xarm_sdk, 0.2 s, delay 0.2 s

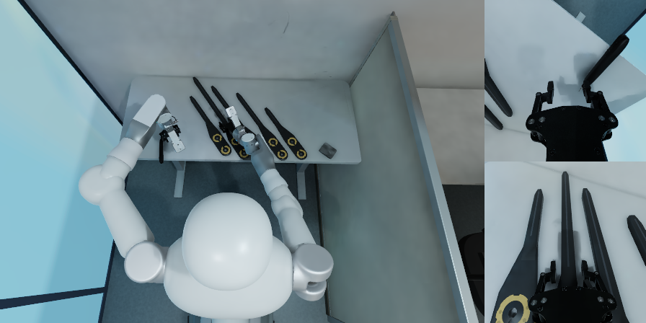R 690 78 14, 71 50 -50, 57 -82 0, 42. L 553 312 92, 7 5 -100, -58 82 0, 47. Camera -4 -19 1202, 38 0 -93, 5 -100 2
right.set_servo_cartesian([689.9, 77.8, 14.4, -179.8, -60.1, 34.8])
right.set_gripper_position(510)
left.set_servo_cartesian([553.3, 312.1, 92.4, -179.9, 5.0, -144.8])
left.set_gripper_position(565)

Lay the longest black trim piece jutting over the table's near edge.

right.set_servo_cartesian([690.4, 77.1, 15.8, -180.2, -60.2, 34.7])
right.set_gripper_position(130)
left.set_servo_cartesian([553.3, 312.0, 92.4, -179.9, 5.1, -144.7])
left.set_gripper_position(559)
